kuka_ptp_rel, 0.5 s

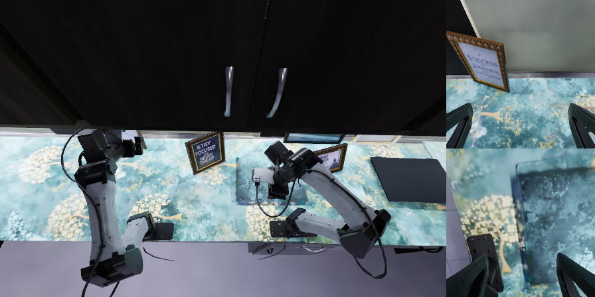R joints 36 62 64 -85 -9 -46, 123 -190 366, 1 19 -98, 99 -13 -2, 73. L joints 18 51 65 -47 15 11, 276 351 496, 84 -1 -54, -2 -100 -1, 98. Camera -158 13 1112, 53 -3 -85, -2 -100 2

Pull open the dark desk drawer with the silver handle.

R: PTP_REL {A1 26.73, A2 8.65, A3 -5.40, A4 -1.07, A5 -4.55, A6 -3.59}
R: GRIP(52.6)
